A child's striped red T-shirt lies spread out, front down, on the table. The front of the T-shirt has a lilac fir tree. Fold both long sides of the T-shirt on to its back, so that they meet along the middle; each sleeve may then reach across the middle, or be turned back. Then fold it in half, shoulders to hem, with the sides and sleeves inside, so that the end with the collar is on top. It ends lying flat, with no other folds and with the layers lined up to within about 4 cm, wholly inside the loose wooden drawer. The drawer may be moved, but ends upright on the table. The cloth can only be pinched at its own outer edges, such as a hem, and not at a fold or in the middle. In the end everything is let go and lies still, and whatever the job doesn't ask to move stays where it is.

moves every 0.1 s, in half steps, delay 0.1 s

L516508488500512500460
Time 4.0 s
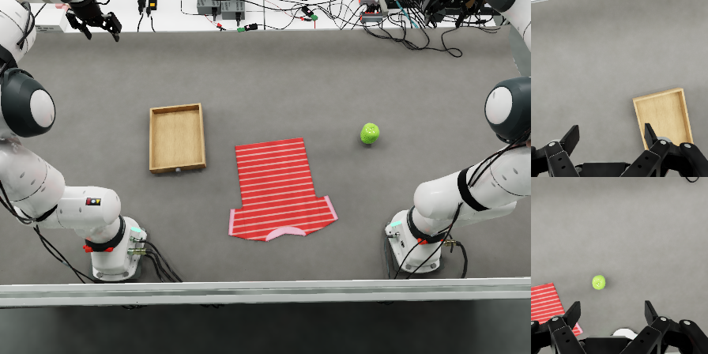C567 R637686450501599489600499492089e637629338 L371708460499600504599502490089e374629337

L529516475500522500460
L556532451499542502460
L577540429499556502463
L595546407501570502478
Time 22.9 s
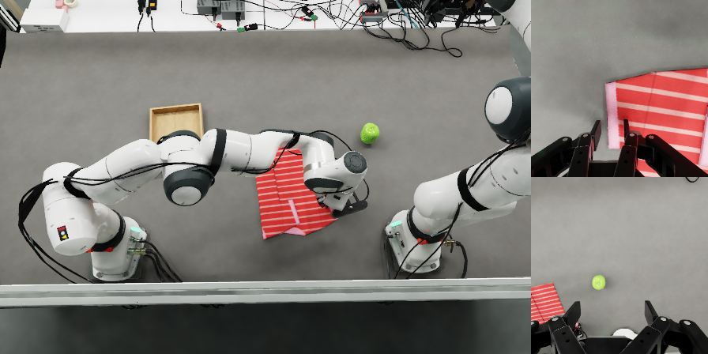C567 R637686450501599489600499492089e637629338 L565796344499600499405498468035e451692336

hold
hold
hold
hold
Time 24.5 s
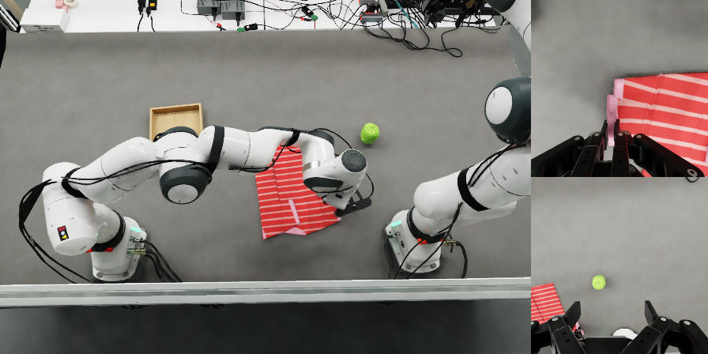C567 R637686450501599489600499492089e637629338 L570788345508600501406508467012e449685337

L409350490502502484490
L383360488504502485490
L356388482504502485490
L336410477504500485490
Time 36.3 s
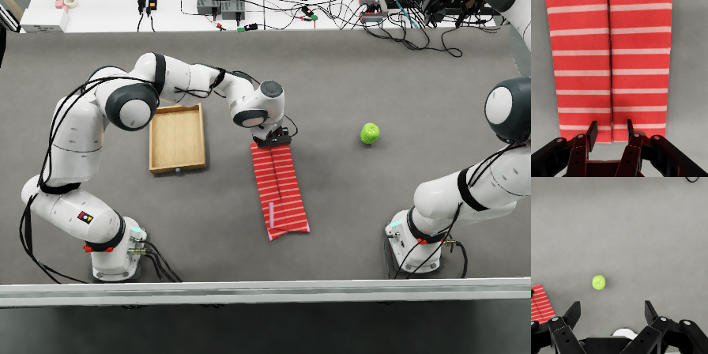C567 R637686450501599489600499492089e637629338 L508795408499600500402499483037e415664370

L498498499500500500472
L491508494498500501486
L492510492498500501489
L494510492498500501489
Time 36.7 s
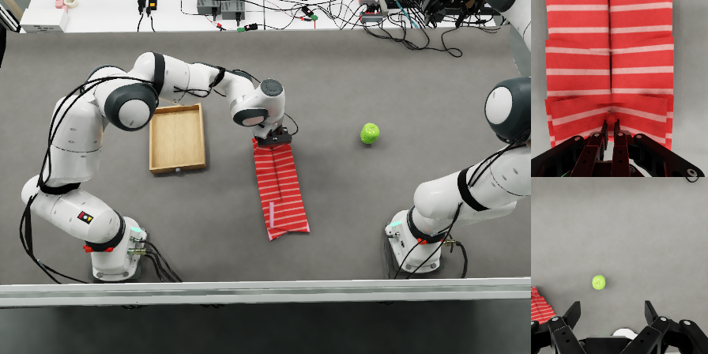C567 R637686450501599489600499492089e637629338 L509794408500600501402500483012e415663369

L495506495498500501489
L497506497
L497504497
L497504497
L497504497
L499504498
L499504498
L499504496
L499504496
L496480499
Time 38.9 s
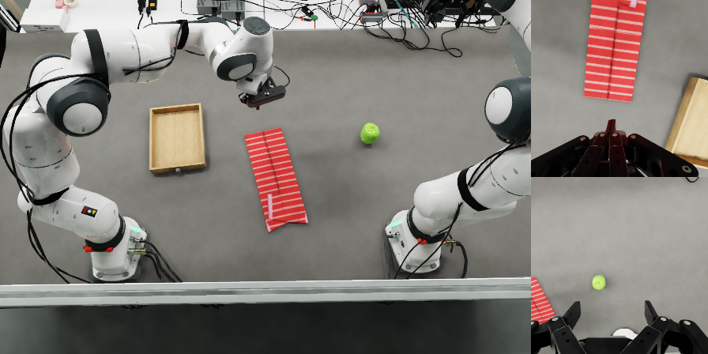C567 R637686450501599489600499492089e637629338 L495740418497600502409498459001e399641355

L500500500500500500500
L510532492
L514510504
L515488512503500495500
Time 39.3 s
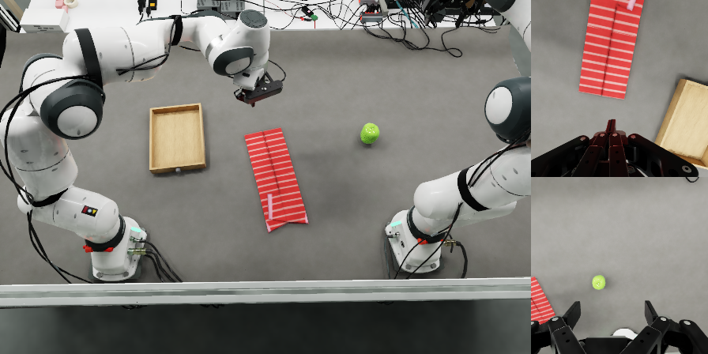C567 R637686450501599489600499492089e637629338 L492740417495600500410495456001e398639353

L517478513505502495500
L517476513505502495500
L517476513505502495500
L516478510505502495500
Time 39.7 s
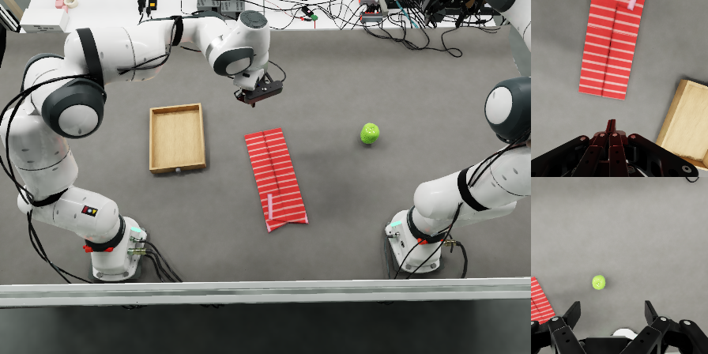C567 R637686450501599489600499492089e637629338 L493739418496600500410497456001e398640353

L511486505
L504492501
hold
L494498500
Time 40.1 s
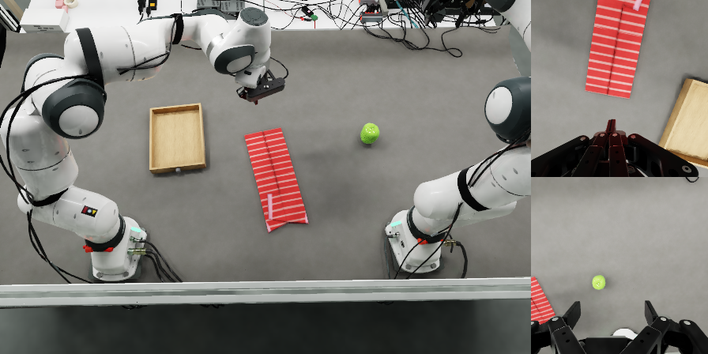C567 R637686450501599489600499492089e637629338 L495737419498600502410499456001e399640353

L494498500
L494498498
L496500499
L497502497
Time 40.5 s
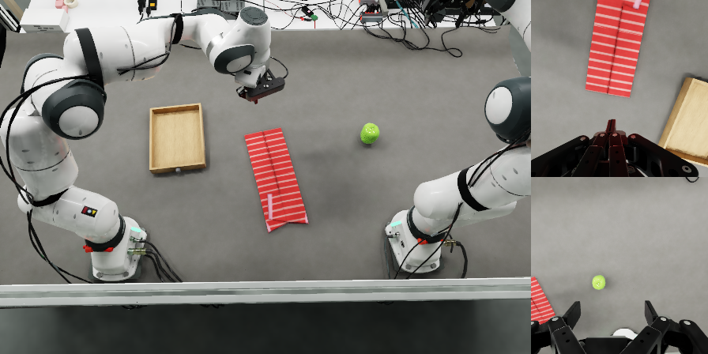C567 R637686450501599489600499492089e637629338 L495737419498600502410499457001e399640353

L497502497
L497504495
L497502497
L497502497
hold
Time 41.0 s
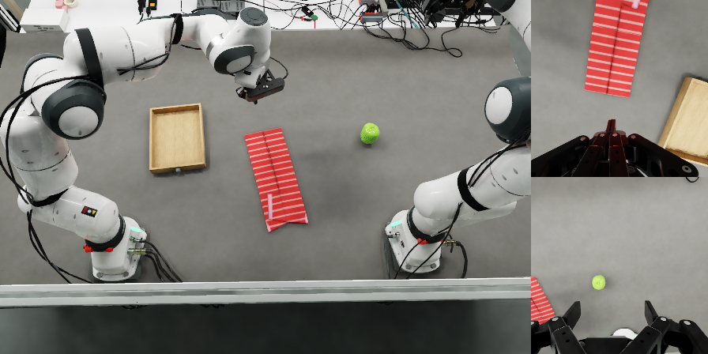C567 R637686450501599489600499492089e637629338 L494737419497600502410498457001e399639352

hold
hold
hold
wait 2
L505520503498502499540
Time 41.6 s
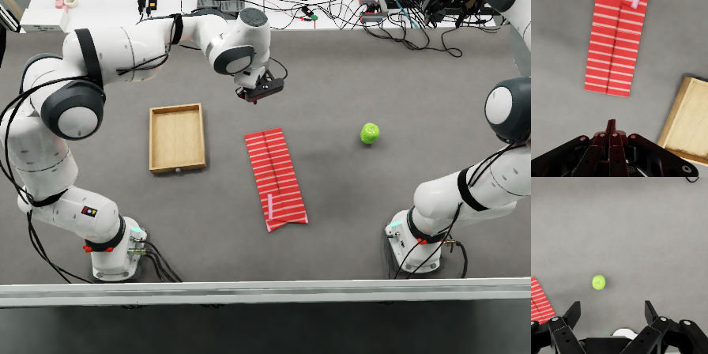C567 R637686450501599489600499492089e637629338 L494737419497600503410498457001e398639352

L509540506498506499540
L515574512498510499540
L524606519496516499531
L532636527496520499518
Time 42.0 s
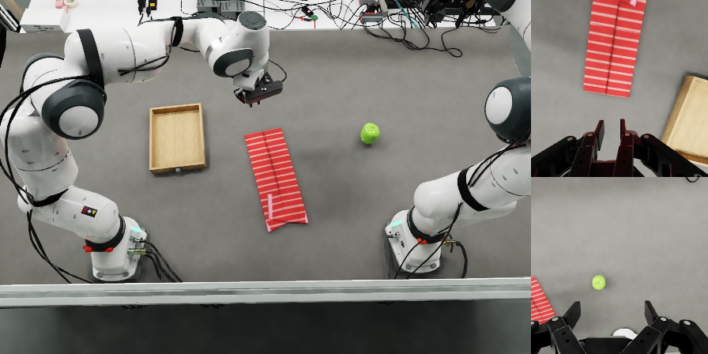C567 R637686450501599489600499492089e637629338 L494743419498600503408499461039e399641355

L539654531494522498506
L542652530494522498500
L542642530494520498500
L540610529497516497500
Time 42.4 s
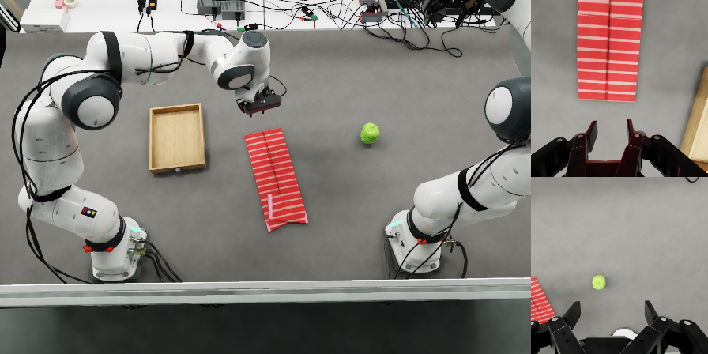C567 R637686450501599489600499492089e637629338 L496764422498600500404499471045e403648362

L536582526499512498500
L531548523500508500500
L524524517
L521510514
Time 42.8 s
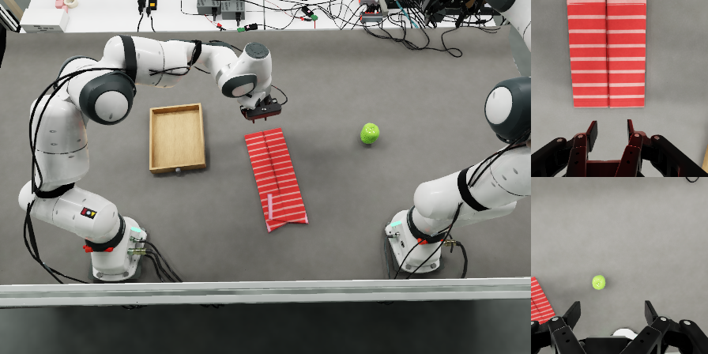C567 R637686450501599489600499492089e637629338 L498773424500600499403499475045e405654368

L517508513
L515510512
L511512511
L511512507
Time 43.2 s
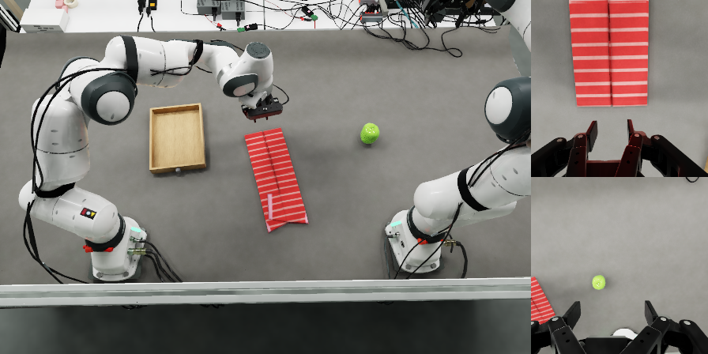C567 R637686450501599489600499492089e637629338 L499773425500600500403500476045e406655368

L509512504
L506508502
L502502501
hold
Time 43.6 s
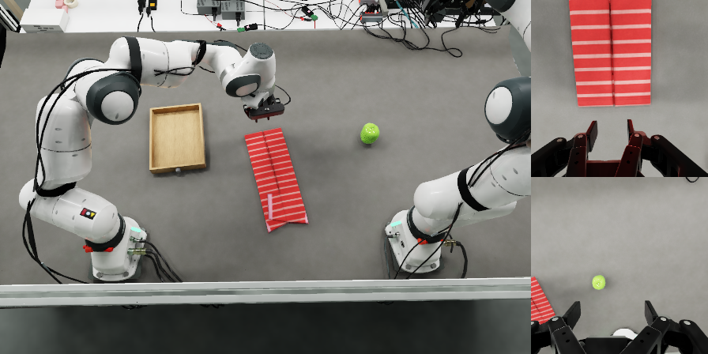C567 R637686450501599489600499492089e637629338 L501775426499600500403499477045e407657370

L498494499
L499494498
L497496497
L497496495
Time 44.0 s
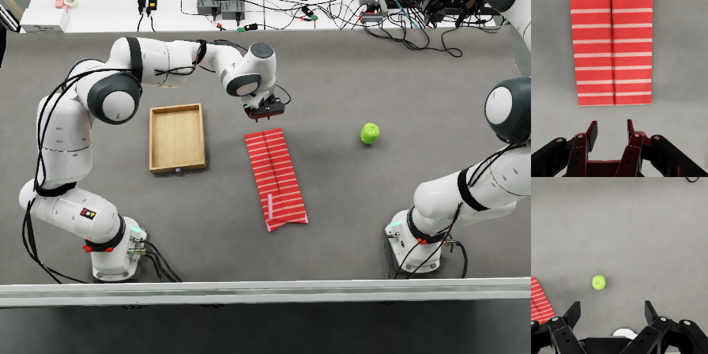C567 R637686450501599489600499492089e637629338 L501775426499600500403499476045e407658370

L497496495
L497496495
L497496495
L497498497
L494498498
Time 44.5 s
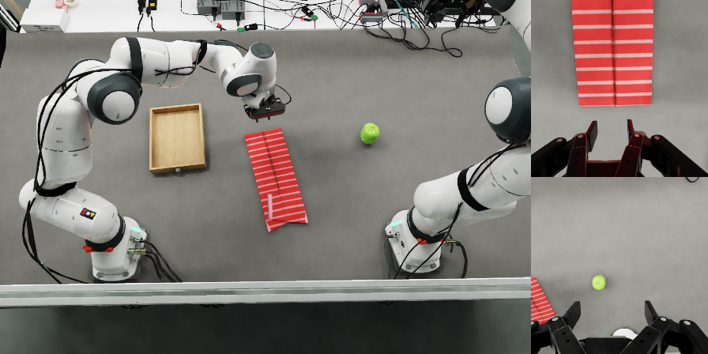C567 R637686450501599489600499492089e637629338 L501774426499600500403499476045e407658370

L494498498
L494498498
L498524483
L502548468
L505550466
L512562470
L515564481
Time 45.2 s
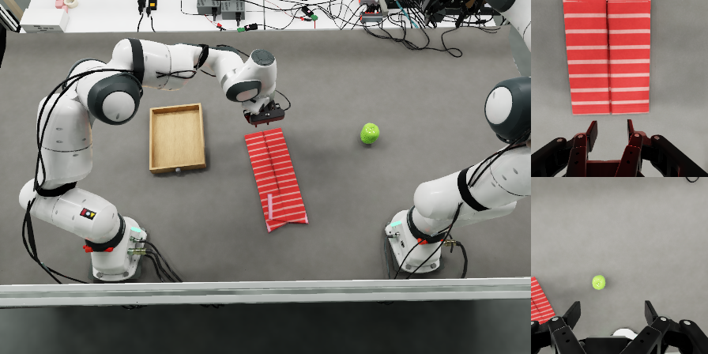C567 R637686450501599489600499492089e637629338 L500779421497600499403497476045e408658370

L515566490
L516564494502500494500
L517558498502500494500
L516550502
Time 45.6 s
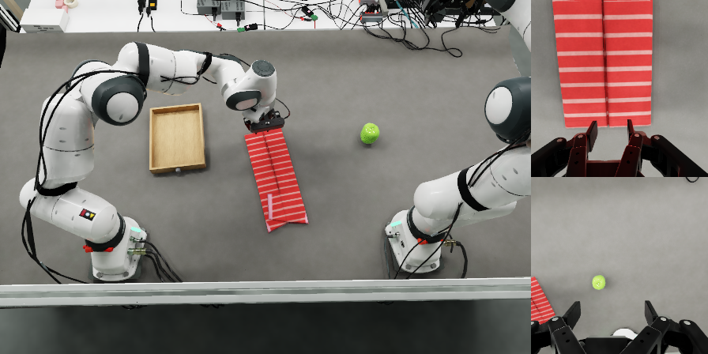C567 R637686450501599489600499492089e637629338 L500786418497600500403497476045e409660370

L515542504
L517538507
L517536507
L517536505
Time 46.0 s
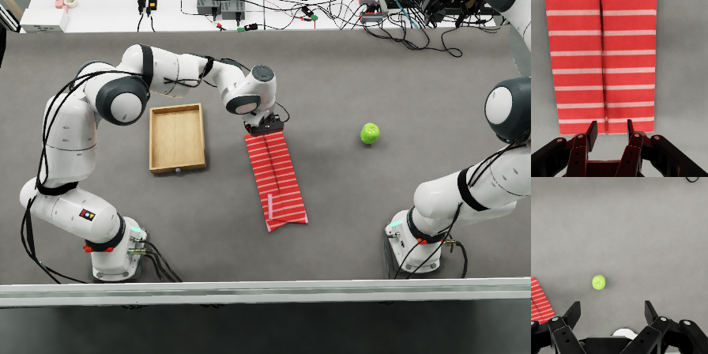C567 R637686450501599489600499492089e637629338 L500790418497600500403497476045e410661371

L517536505
L517532507
L517526507
L516522508
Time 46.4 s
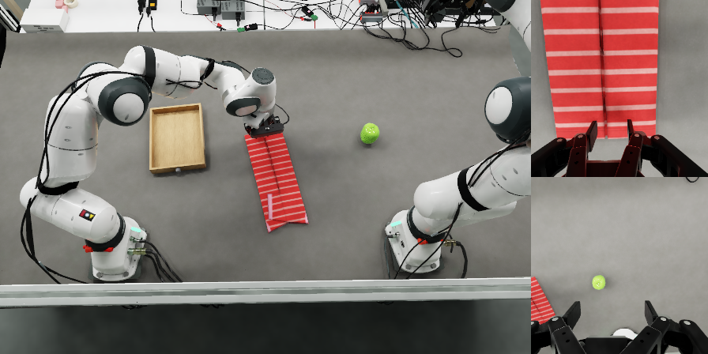C567 R637686450501599489600499492089e637629338 L500792417497600500403497476045e410662372

L516518508
L516518508
L516518508
L515516506
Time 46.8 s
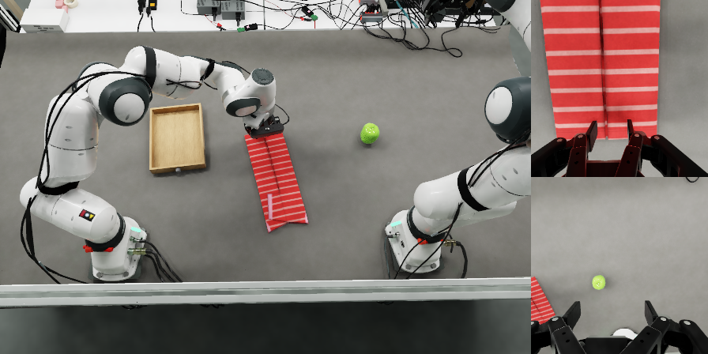C567 R637686450501599489600499492089e637629338 L501793418498600500403498476045e411663372

L513512506
L509506504
L507502506
L503498505
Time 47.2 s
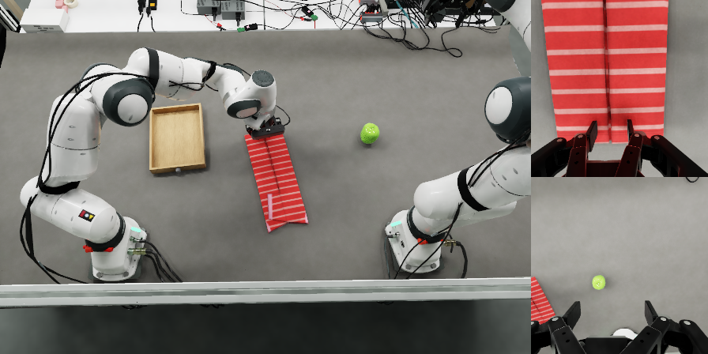C567 R637686450501599489600499492089e637629338 L502795418499600500403499476045e412664373

hold
hold
L497498497
L497498497
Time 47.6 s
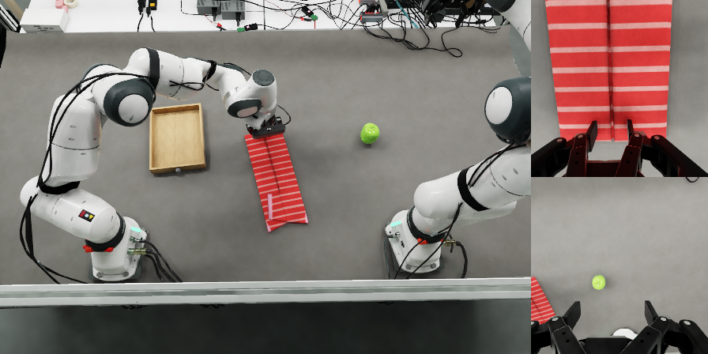C567 R637686450501599489600499492089e637629338 L503795419500600500403500476045e412665373

L497498497
L497498497
L497498497
L497498497
L497498497
L496498499499500502460
L494498498499500502460
L496498499500500500460
L498498499500500500472
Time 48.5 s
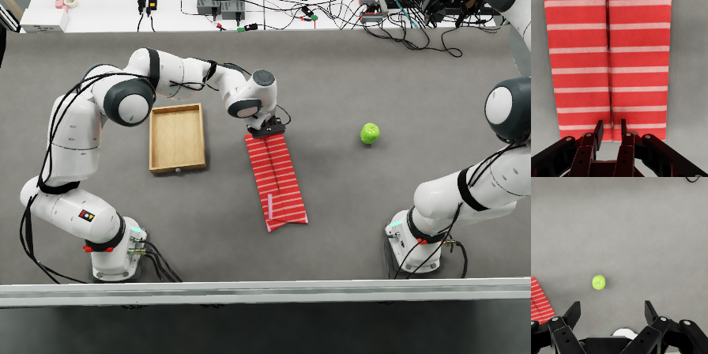C567 R637686450501599489600499492089e637629338 L503794419500600501403500476015e412665373

L491508494498500501486
L493510494498500501489
L492484498498498499489
L491458504498498499489
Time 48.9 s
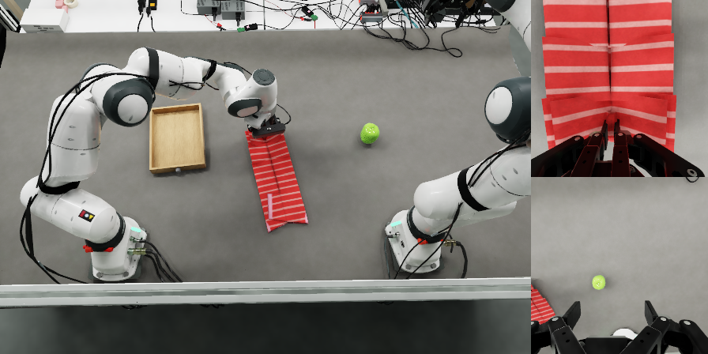C567 R637686450501599489600499492089e637629338 L502794419499600501403499476012e411664372

L483414508
L477374510498494499490
L470334513499490498490
L463312513499488498490
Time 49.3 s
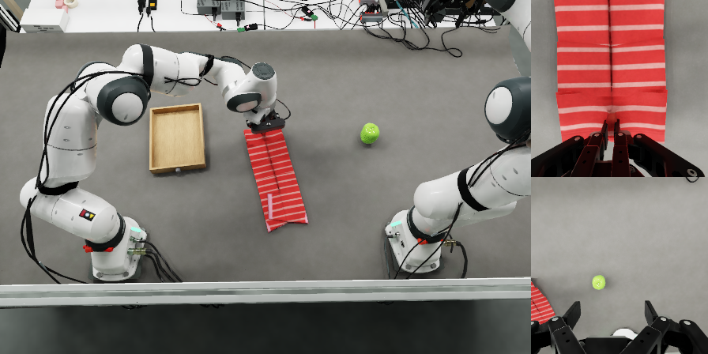C567 R637686450501599489600499492089e637629338 L501783422498600501404499473012e408659370

L458304512499484498490
L452308508499482498490
L453314506501478498490
L453320506501474498490
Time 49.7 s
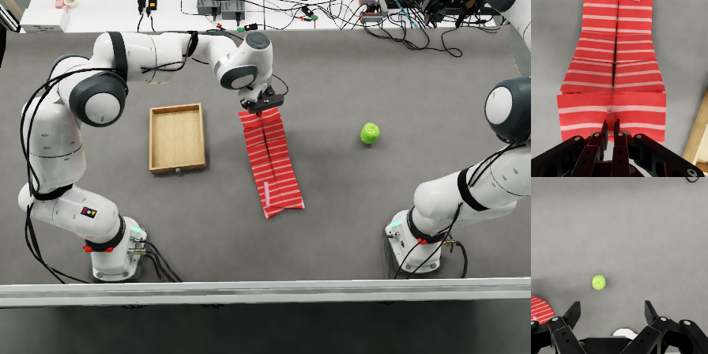C567 R637686450501599489600499492089e637629338 L495755426498600503407499463012e402647362

L454322509501468496490
L458322512500462494490
L460322516500456492490
L462320519502452492490
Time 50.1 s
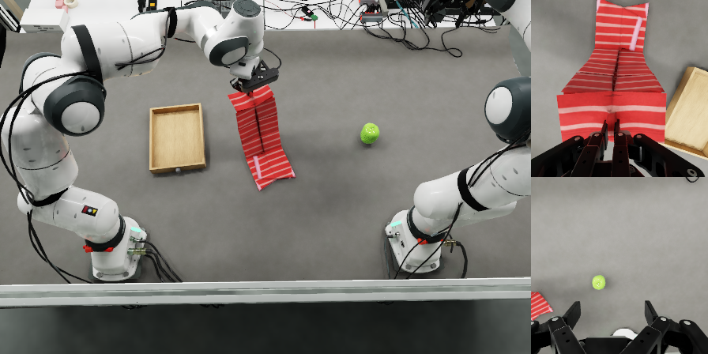C567 R637686450501599489600499492089e637629338 L488733429497600505414500450012e397640354

L461322521502448492490
L461324523503444490490
L453332529501438488490
L445340537501430488490
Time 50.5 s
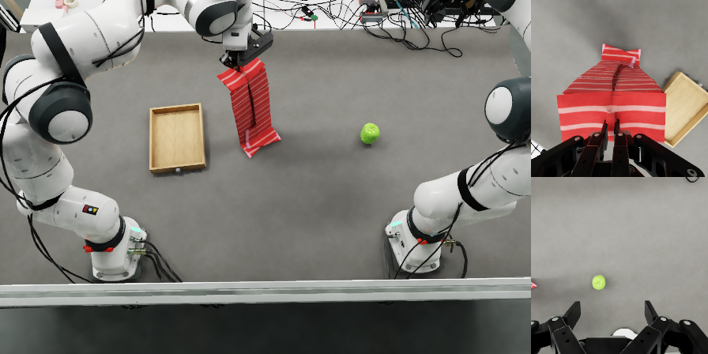C567 R637686450501599489600499492089e637629338 L480705434495600509434503425012e394635347

L437364543502426486490
L434384547502422484490
L431412548503422482490
L429430547501420482490
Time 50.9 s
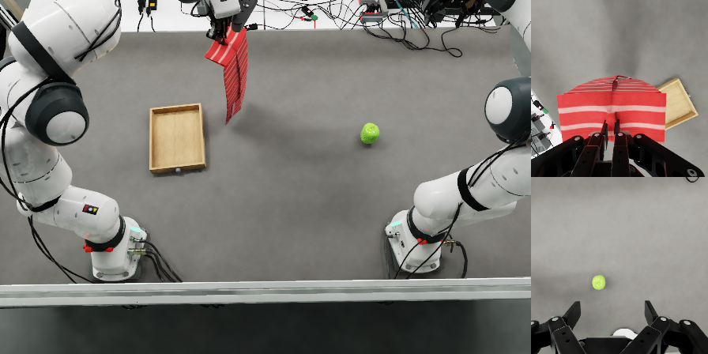C567 R637686450501599489600499492089e637629338 L469689441495599511464509407012e392634346

L428450547501420482490
L428460547501420482490
L425472548501420482490
L425480548501420482490
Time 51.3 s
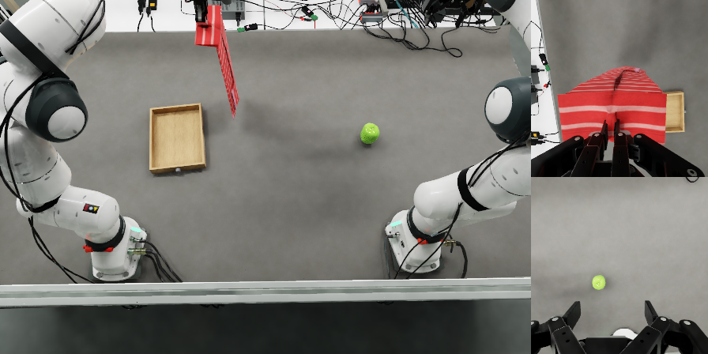C567 R637686450501599489600499492089e637629338 L455682452495599513513513402012e389634347

L423488548501420482490
L425496548503422480490
L426502551503422480490
L429506556506422479490
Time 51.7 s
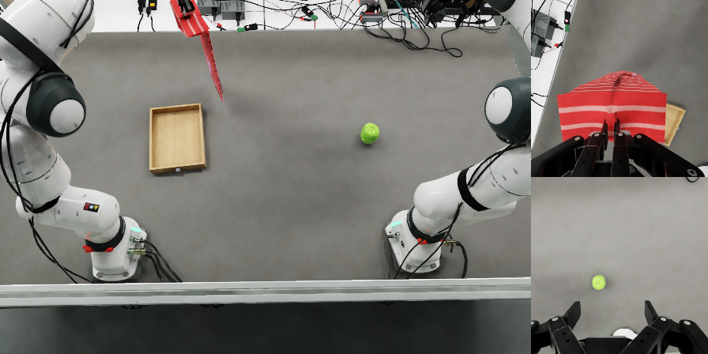C567 R637686450501599489600499492089e637629338 L442682459494599513549514414012e387634348

L431512558506422479490
L432516561506422479490
L432520563506422477490
L433520567506420477490
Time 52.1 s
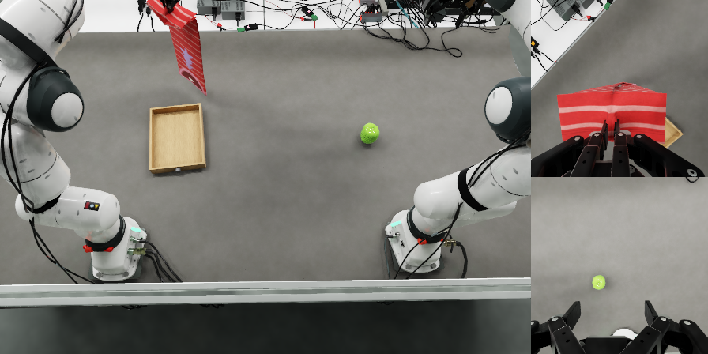C567 R637686450501599489600499492089e637629338 L426685469493599514584513447012e384635350

L437520566506424477490
L442518563508428479490
L451512559508436479490
L460508556508442479490
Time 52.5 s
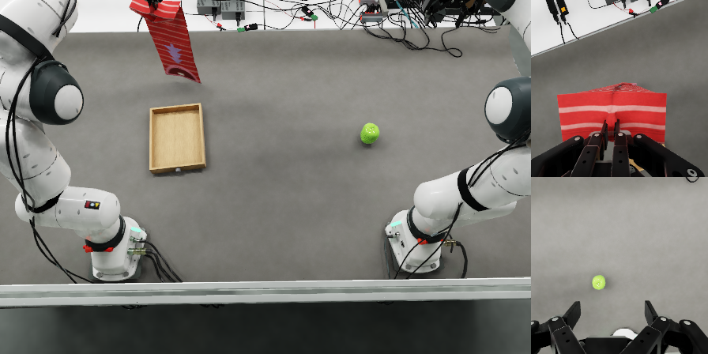C567 R637686450501599489600499492089e637629338 L414688476493599514597510480012e382636353

L470502550505454481490
L479500546505462483490
L489496541504472485490
L499496535504478485490
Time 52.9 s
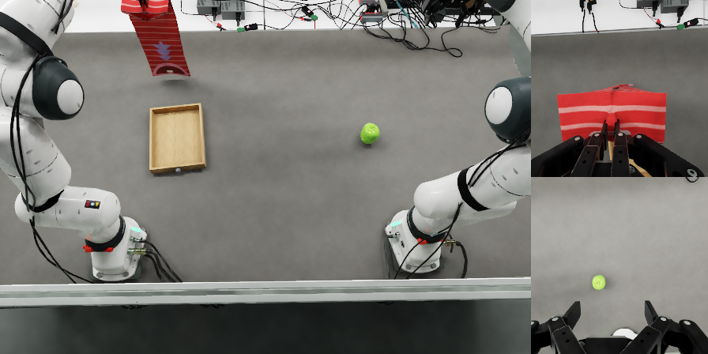C567 R637686450501599489600499492089e637629338 L405691482493599515600506507012e381637356

L509494527504488486490
L515492523503494488490
L518490519503498488490
L518490517503500488490
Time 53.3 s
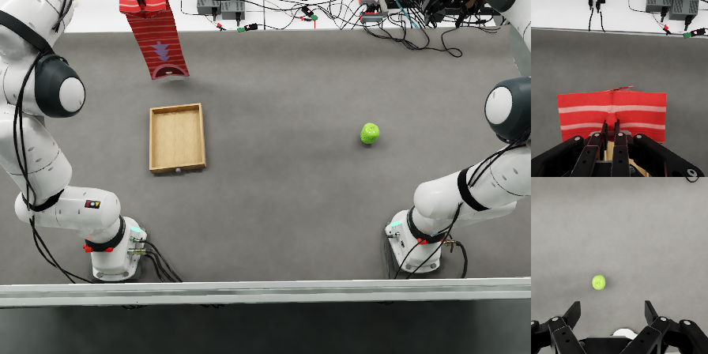C567 R637686450501599489600499492089e637629338 L404691483493599515599505513012e381638357

L516490517503500488490
L516492517503502488490
L512494516502502492490
L507496512
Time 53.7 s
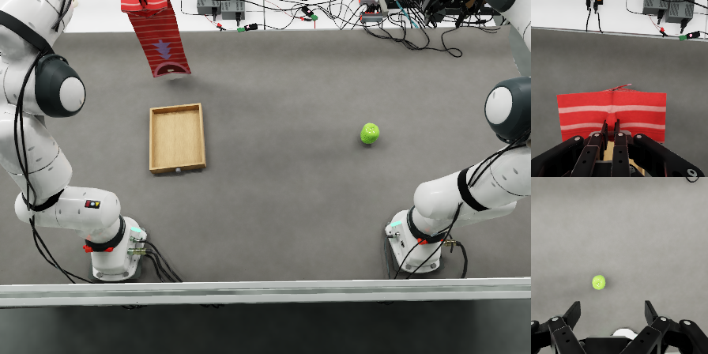C567 R637686450501599489600499492089e637629338 L406690484497599516599501514012e381638358

L504498507
hold
hold
hold
